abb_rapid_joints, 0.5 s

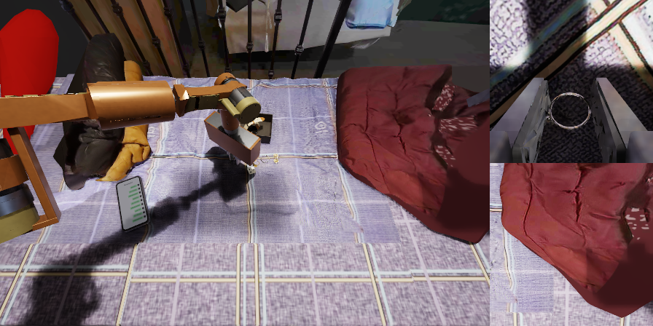R joints 158 -68 -64 -115 15 127 -4, 428 -460 327, 28 0 -96, 2 -100 1, 84. L joints -6 99 -19 -31 -50 68 -20, 463 33 32, -4 -2 -100, -61 -79 4, 18. Camera 170 2 586, 45 0 -89, 0 -100 0
T_ROB_R: MoveAbsJ [157.9,-68.2,-63.8,-115.2,15.3,126.6,-4.1], vmax, fine, tool0;
T_ROB_R: g_MoveTo 83.8;
T_ROB_L: MoveAbsJ [-6.1,98.5,-18.8,-30.6,-50.3,68.1,-20.1], vmax, fine, tool0;
T_ROB_L: g_MoveTo 18.3;

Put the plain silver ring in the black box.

T_ROB_R: MoveAbsJ [158.0,-68.0,-63.6,-115.0,15.5,126.7,-4.3], vmax, fine, tool0;
T_ROB_L: MoveAbsJ [-4.2,84.6,-24.7,-55.6,-39.2,63.8,-36.9], vmax, fine, tool0;
T_ROB_L: g_MoveTo 17.1;
